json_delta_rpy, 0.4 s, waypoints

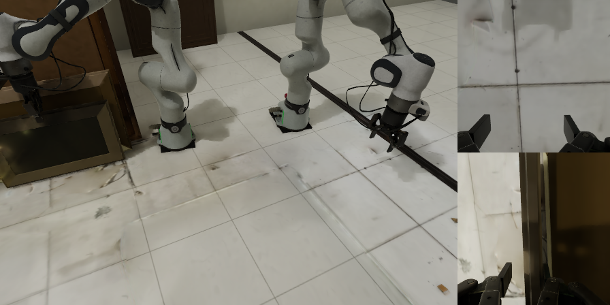R 74 -803 285, 9 1 -100, -99 -9 -9, 41. L 431 459 181, 0 -3 -100, 99 15 0, 87. Camera 1116 -327 899, -73 18 -66, 24 97 0

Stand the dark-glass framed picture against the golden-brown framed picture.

{"right": {"position": {"x": -4.1, "y": 0.9, "z": -3.7}, "rotation": {"roll": -0.2, "pitch": 0.2, "yaw": 1.6}}, "left": {"position": {"x": -0.3, "y": -0.1, "z": 0.2}, "rotation": {"roll": -0.1, "pitch": 0.0, "yaw": -0.1}, "grip": 1.00}}
